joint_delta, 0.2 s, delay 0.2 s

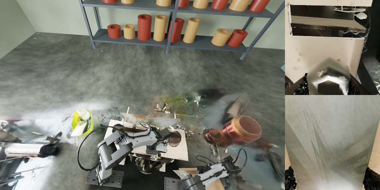R joints -65 194 101 2 1 20, 129 -521 -426, -4 1 -100, -99 -10 4, 74. L joints -55 108 66 -50 0 33, 186 -29 20, -1 1 -100, -100 -3 1, 42. Camera -41 27 889, 62 4 -79, 10 -99 3

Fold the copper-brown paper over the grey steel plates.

R500499500499501501485 L501502505493494498482
